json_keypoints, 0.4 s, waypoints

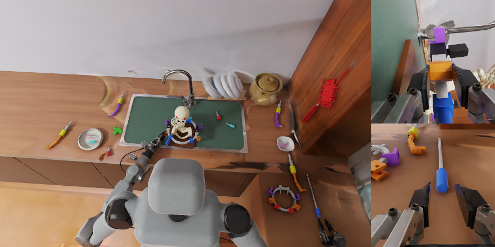R 74 -720 29, 95 3 -30, 3 -100 0, 32. L 514 137 62, 88 -48 0, 0 0 100, 24. Camera -163 -35 1227, 55 3 -84, 6 -100 0
{"right": {"points": [-40.9, -723.9, 64.4, 72.8, -693.8, 29.1, 74.6, -745.8, 28.9]}, "left": {"points": [408.2, 194.3, 61.5, 513.5, 137.0, 83.9, 513.6, 136.9, 39.8]}}

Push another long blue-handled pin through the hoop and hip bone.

{"right": {"points": [-40.3, -726.0, 59.8, 73.4, -696.6, 24.1, 75.0, -748.2, 24.0]}, "left": {"points": [408.2, 194.3, 61.5, 513.6, 137.0, 78.2, 513.7, 137.0, 45.4]}}
